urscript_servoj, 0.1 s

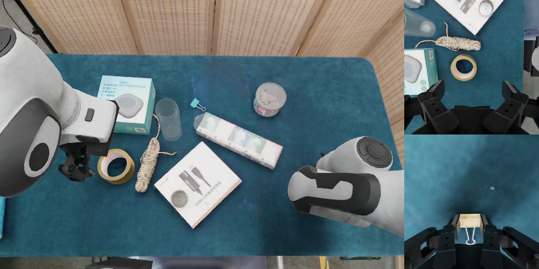R joints -12 9 1 -160 -2 170 91, 366 -321 22, 0 -1 -100, -57 82 -1, 29. L joints -1 -40 1 -154 0 113 44, 325 245 295, -3 0 -100, -100 1 3, 85. Camera 177 11 835, 36 2 -93, 10 -100 2
servoj([-0.2140, 0.1600, 0.0241, -2.7952, -0.0354, 2.9594, 1.5876]) # right
rq_move(167) # right
servoj([-0.0163, -0.6957, 0.0089, -2.6914, 0.0072, 1.9646, 0.7744]) # left
rq_move(0) # left

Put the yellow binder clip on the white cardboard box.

servoj([-0.2127, 0.1472, 0.0269, -2.7965, -0.0333, 2.9419, 1.5894]) # right
rq_move(254) # right
